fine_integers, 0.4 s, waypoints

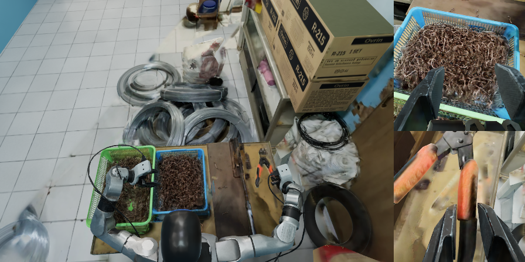R 305 -402 64, 72 18 -67, 24 -97 1, 20. L 290 121 172, 14 -78 -61, -98 -20 3, 50. Camera -99 -47 1057, 57 -1 -82, -6 -100 -3
30534,-40227,6439,-27708,-3450,-12218,2019,29022,12100,17203,18684,-14986,8924,5041

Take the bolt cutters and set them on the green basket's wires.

30838,-40427,8683,-27515,-3161,-12816,8,29297,11429,18007,18429,-15393,8960,4928
